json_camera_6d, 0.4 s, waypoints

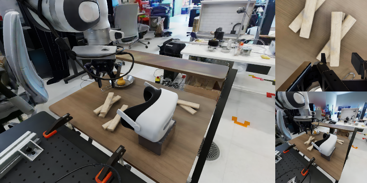R -125 -26 587, 4 83 55, -100 -1 8, 47. Camera 404, -4 -83 -55
{"arm": {"position": [-0.125, -0.026, 0.587], "rotation": [-0.069, 0.552, -0.831, -0.997, -0.009, 0.077], "gripper": 0.047}}

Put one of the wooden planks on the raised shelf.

{"arm": {"position": [-0.131, 0.040, 0.586], "rotation": [-0.072, 0.550, -0.832, -0.997, -0.010, 0.079], "gripper": 0.048}}
